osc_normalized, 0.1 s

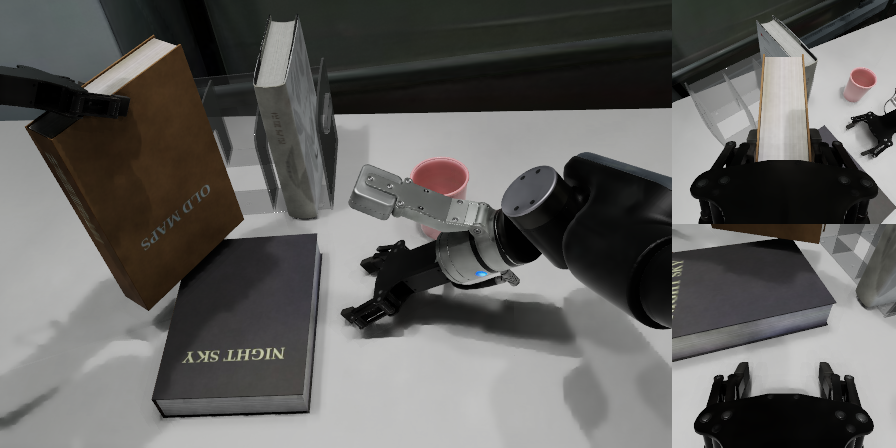R 503 -81 18, 16 78 -60, 98 -20 0, 67. L 510 136 297, 65 -39 -66, -51 -86 1, 42. Camera -12 -214 675, 67 19 -71, 12 -98 -15

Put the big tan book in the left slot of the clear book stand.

[0.000, 0.000, 0.000, 0.000, 0.000, 0.000, -0.99, 0.011, 0.052, -0.005, -0.003, 0.010, 0.130, 1.00]
